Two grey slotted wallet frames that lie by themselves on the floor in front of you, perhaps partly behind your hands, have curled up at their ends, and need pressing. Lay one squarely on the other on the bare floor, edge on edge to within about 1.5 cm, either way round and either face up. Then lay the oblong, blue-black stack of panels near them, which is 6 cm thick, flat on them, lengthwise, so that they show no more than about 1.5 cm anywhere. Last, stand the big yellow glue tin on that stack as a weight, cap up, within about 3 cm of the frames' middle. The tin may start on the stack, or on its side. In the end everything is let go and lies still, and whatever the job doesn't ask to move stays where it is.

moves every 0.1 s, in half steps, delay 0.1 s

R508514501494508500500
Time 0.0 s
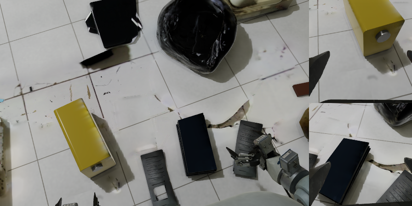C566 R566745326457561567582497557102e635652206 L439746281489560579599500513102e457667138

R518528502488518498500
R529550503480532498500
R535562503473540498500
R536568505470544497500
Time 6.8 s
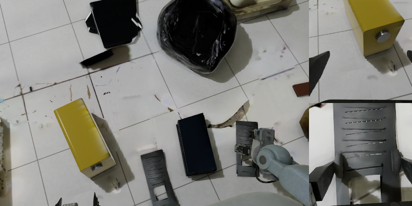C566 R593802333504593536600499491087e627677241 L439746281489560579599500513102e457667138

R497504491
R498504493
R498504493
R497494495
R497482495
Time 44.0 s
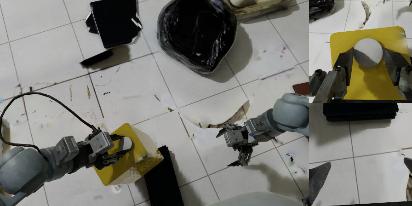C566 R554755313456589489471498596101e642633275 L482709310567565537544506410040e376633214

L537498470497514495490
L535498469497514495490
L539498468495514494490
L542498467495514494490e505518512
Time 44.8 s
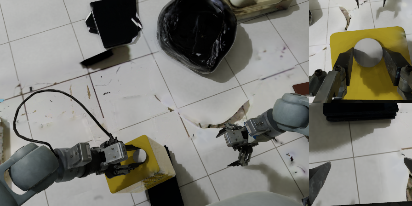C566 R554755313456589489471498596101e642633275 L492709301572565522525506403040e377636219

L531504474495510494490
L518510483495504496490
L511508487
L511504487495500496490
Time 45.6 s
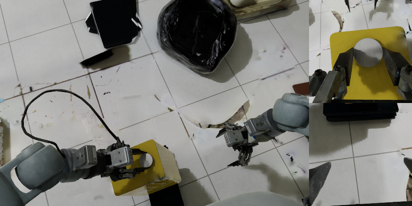C566 R554755313456589489471498596101e642633275 L496710298574564518519506402040e378637222

L509500490
L506500494
L506500495
L503500497
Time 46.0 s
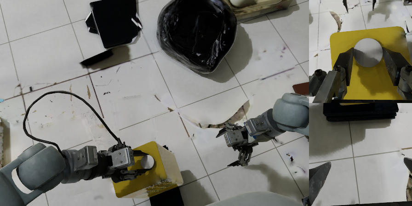C566 R554755313456589489471498596101e642633275 L497711297575564517519504402040e378637222

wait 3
L501506498
L501512498
L503520499
L502524501501500503490
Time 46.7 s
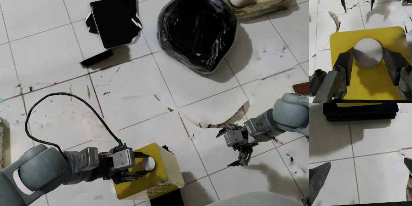C566 R554755313456589489471498596101e642633275 L498712296575564516519503402040e378638223

L512520508499500508490
L522514511496500513490
L527514513495498515490
L529514513495498515490
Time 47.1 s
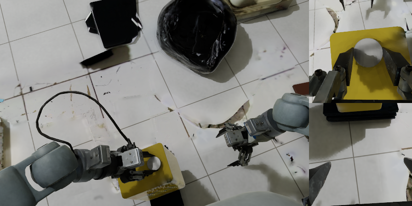C566 R554755313456589489471498596101e642633275 L502715297572568515519503402040e380640229

L529514513496500518490
L529512513496500518490
L529514513495500517490
L529514515495500517490
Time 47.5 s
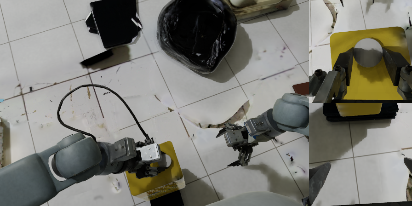C566 R554755313456589489471498596101e642633275 L510717299564576513519501402040e385643242

L526514517495500515490e533480575
L524514516498500514490e533442588
L512514514498500514490
L504514514499500510490
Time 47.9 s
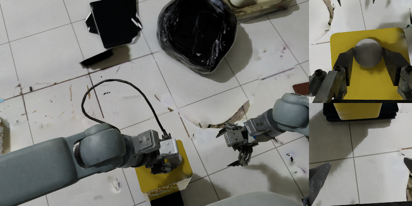C566 R554755313456589489471498596101e642633275 L517718301557582510518499402040e392639256

L494510513502500507530
L490508512503498505530e505482512
L486512510501498504526e502486507
L478524503498498508509
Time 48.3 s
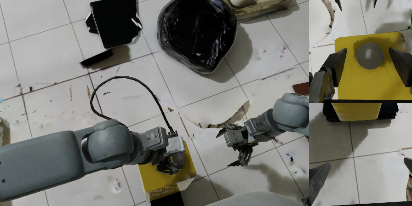C566 R554755313456589489471498596101e642633275 L520717302557582510518500402063e395635262

L477524505498498508500
L477522505498498506500
L485514501
L491510501
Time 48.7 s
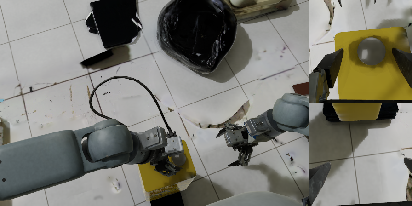C566 R554755313456589489471498596101e642633275 L519719302555583510518500402068e395634262

L496506501
L498504499
L498502499
hold
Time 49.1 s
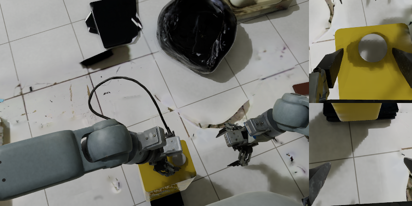C566 R554755313456589489471498596101e642633275 L518719302554583510518500402068e394634262

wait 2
L496480501
L494462500
L489444494e487442496
L482438484e482428490
L457442463
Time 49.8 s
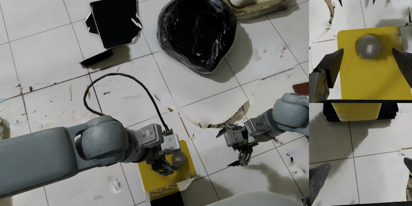C566 R554755313456589489471498596101e642633275 L516712301555583509518499402068e392627259

L441446441
L436450429
L442452431e458438407
L457464449e474440431
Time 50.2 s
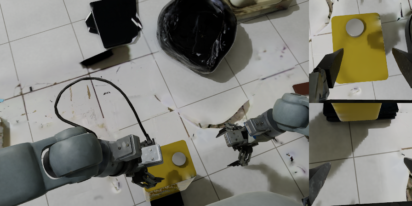C566 R554755313456589489471498596101e642633275 L504701291554583510519499402068e383617246

L470474463
L485488481
L496496492
hold
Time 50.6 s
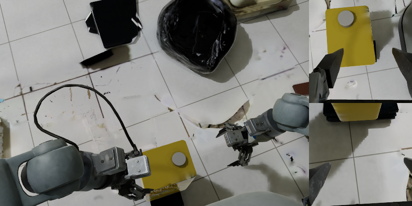C566 R554755313456589489471498596101e642633275 L498697285554583510518500402068e379610236

Le501490503
Le501490503
hold
hold
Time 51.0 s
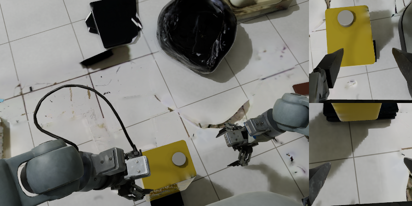C566 R554755313456589489471498596101e642633275 L498697284554583510518500402068e379609236

hold
hold
hold
hold
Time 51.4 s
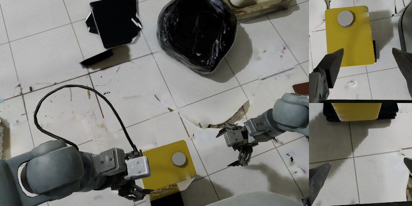C566 R554755313456589489471498596101e642633275 L498697284554583510518500402068e379609236

hold
hold
hold
hold
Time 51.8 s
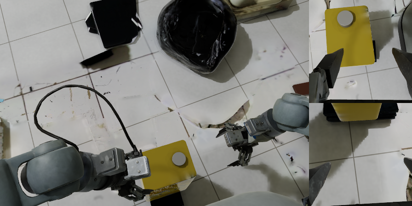C566 R554755313456589489471498596101e642633275 L498697284554583510518500402068e379609236

hold
hold
hold
hold
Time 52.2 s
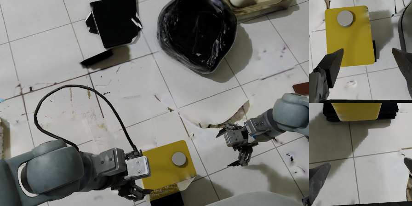C566 R554755313456589489471498596101e642633275 L498697284554583510518500402068e379609236

done
